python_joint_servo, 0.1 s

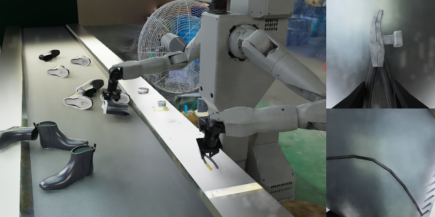R joints -3 -57 9 90 40 -5 77, 521 -560 74, 16 -13 -98, 99 3 16, 58. L joints -36 57 5 -127 -14 15 73, 269 285 77, -6 -41 -91, -99 14 0, 36. Camera 961 1642 854, -32 -88 -34, -94 34 0
right.servo_j([-0.056, -1.003, 0.149, 1.578, 0.705, -0.090, 1.350])
right.gripper.move(0.058)
left.servo_j([-0.620, 1.002, 0.090, -2.222, -0.245, 0.260, 1.283])
left.gripper.move(0.036)

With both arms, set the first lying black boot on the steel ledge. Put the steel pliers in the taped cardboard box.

right.servo_j([-0.036, -1.007, 0.127, 1.676, 0.711, -0.162, 1.264])
right.gripper.move(0.018)
left.servo_j([-0.628, 1.024, 0.161, -2.296, -0.203, 0.313, 1.338])
left.gripper.move(0.000)
